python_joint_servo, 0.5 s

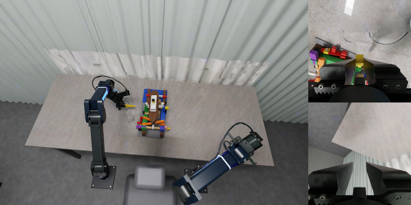R joints -56 52 50 -50 0 1, 141 -468 315, 32 -50 -80, 84 55 -1, 27. L joints 5 140 111 -63 28 74, 454 212 113, -5 -46 -88, 93 31 -21, 15. Camera -82 -27 1173, 47 2 -88, 4 -100 0
right.servo_j([-0.983, 0.907, 0.876, -0.880, 0.003, 0.010])
right.gripper.move(0.027)
left.servo_j([0.084, 2.447, 1.939, -1.104, 0.483, 1.297])
left.gripper.move(0.015)

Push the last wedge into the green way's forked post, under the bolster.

right.gripper.move(0.028)
left.servo_j([0.073, 2.664, 2.176, -1.232, 0.773, 1.708])
left.gripper.move(0.000)
